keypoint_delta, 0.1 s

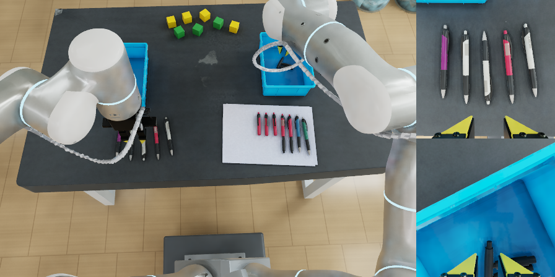R 283 915 718, 0 100 1, 89 1 -45, 15. L -192 829 340, 0 100 0, 100 0 3, 23. Camera 967, 1 92 38, 100 -1 0

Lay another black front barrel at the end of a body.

R503523499506500495497500498 L500500500505500501496500500
